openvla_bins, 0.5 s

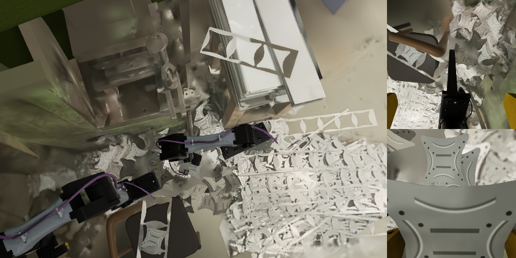R -24 171 1483, 5 24 97, -95 -28 12, 83. L -448 336 837, 1 20 98, -52 -84 18, 93. Camera 1759, 0 -21 -98

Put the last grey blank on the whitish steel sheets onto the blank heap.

133 129 143 140 121 118 179 128 128 128 128 128 128 255
